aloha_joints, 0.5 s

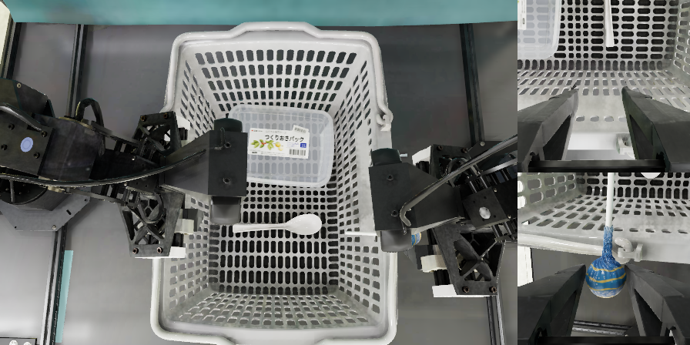R joints 20 -16 3 2 88 19, -119 -172 317, -12 24 -96, 99 3 -12, 24. L joints -15 -4 -8 5 85 -16, -78 87 310, 1 -30 -95, -100 -3 0, 32. Camera -161 -7 795, 24 4 -97, 3 -100 -3
[-0.261, -0.075, -0.131, 0.090, 1.487, -0.276, 0.48, 0.353, -0.281, 0.044, 0.034, 1.535, 0.340, 0.37]

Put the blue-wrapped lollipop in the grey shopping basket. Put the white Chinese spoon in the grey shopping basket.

[-0.302, -0.218, -0.020, 0.114, 1.472, -0.309, 0.49, 0.287, -0.024, -0.164, 0.127, 1.524, 0.267, 0.00]
